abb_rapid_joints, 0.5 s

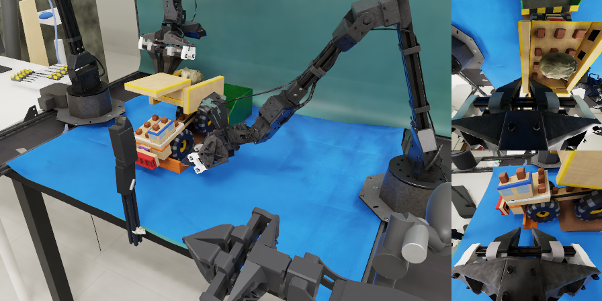R joints 19 22 34 30 -27 -16, -114 21 49, -5 86 -51, 100 3 -3, 24. L joints 9 -7 19 -14 82 -76, -6 169 192, -26 3 -97, -4 -100 -2, 14. Camera -777 -448 546, 75 42 -51, 49 -87 0
T_ROB_R: MoveAbsJ [18.7,21.7,34.2,29.6,-27.1,-16.4], vmax, fine, tool0;
T_ROB_R: g_MoveTo 23.7;
T_ROB_L: MoveAbsJ [8.9,-7.1,19.4,-14.4,82.3,-76.5], vmax, fine, tool0;
T_ROB_L: g_MoveTo 14.5;

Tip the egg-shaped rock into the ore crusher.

T_ROB_R: g_MoveTo 24.2;
T_ROB_L: MoveAbsJ [15.8,-6.2,16.4,-21.0,86.9,-70.9], vmax, fine, tool0;
T_ROB_L: g_MoveTo 0.0;
